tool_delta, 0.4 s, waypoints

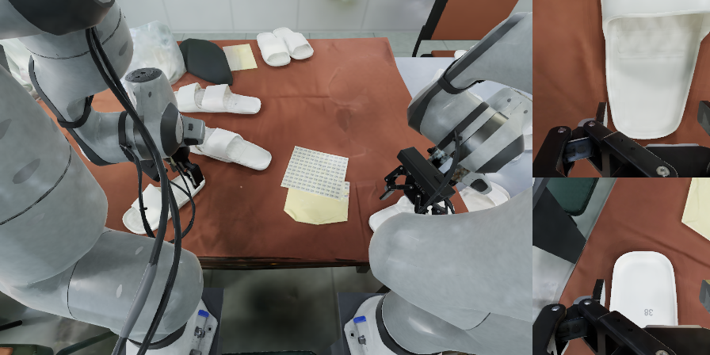R 300 649 352, -41 90 -16, -38 0 93, 87. L -241 677 488, 0 100 0, -75 0 66, 87. Camera 710, -2 81 59, 100 2 0

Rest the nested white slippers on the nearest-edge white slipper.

R500500500500500500501 L499500524500499500501
